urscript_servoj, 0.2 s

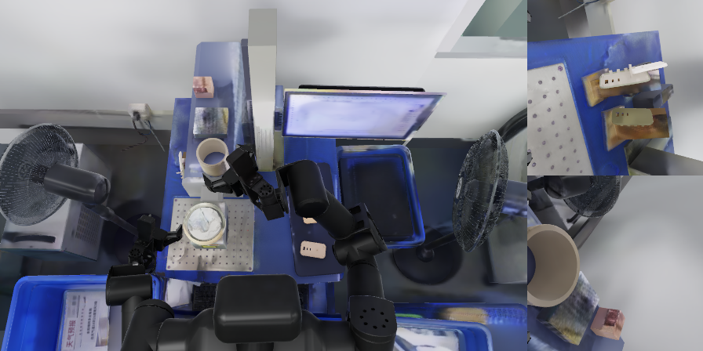R joints -49 -10 32 -123 -90 72 -55, 443 111 447, 66 65 -37, 70 -71 -1, 107. L joints 30 15 19 -127 5 37 -29, 363 326 100, 78 -23 -58, -29 -96 -2, 107. Camera 61 -22 1340, 35 1 -94, 1 -100 -1
servoj([-0.8531, -0.1693, 0.5590, -2.1387, -1.5661, 1.2536, -0.9674]) # right
rq_move(0) # right
servoj([0.5209, 0.2625, 0.3375, -2.2164, 0.0808, 0.6543, -0.5111]) # left
rq_move(0) # left

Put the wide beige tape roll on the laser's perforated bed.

servoj([-0.8723, -0.1629, 0.6241, -2.0758, -1.4366, 1.2059, -0.8625]) # right
